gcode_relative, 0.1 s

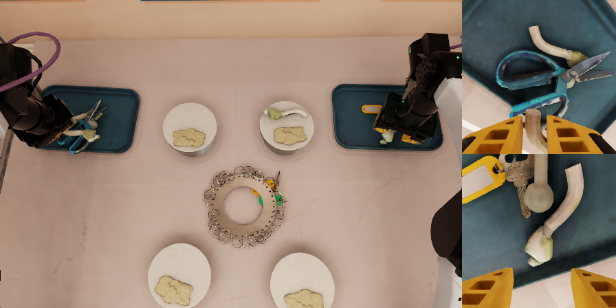R 491 -351 49, 4 -3 -100, -42 -91 1, 40. L 488 355 89, 29 2 -96, 61 -77 17, 13. Camera 149 -6 773, 37 1 -93, 0 -100 -1

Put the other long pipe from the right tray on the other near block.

T1 G91 G1 X0.4 Y0.3 Z-4.0 A0.0 B0.0 C0.0 S41.3
T2 G91 G1 X-21.4 Y-18.8 Z2.5 A0.2 B0.7 C-0.9 S0.0
